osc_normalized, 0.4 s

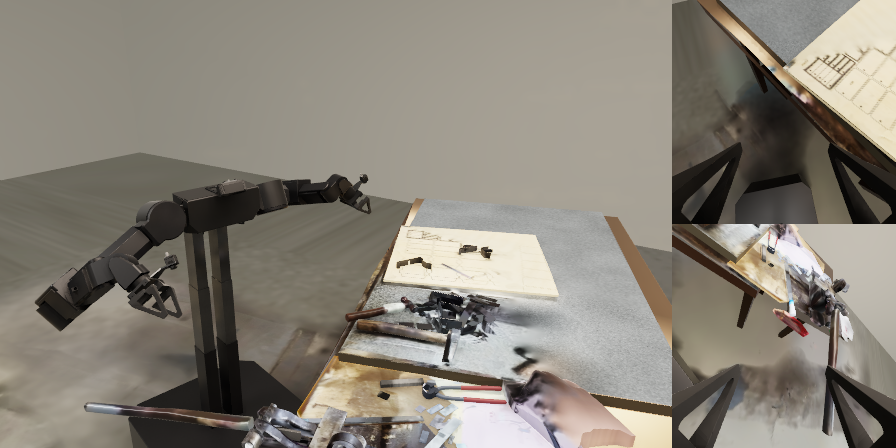R 510 -356 176, 75 32 -58, 64 -59 50, 99. L 142 638 137, 12 66 -75, 98 -17 1, 99. Base. Camera 1587 -759 799, -71 62 -34, 66 76 0

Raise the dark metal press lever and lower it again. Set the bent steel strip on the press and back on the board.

[0.000, 0.000, 0.000, 0.000, 0.000, 0.000, -0.98, 0.000, 0.000, 0.000, 0.000, 0.000, 0.000, -0.98, 0.121, -0.027, -0.037]
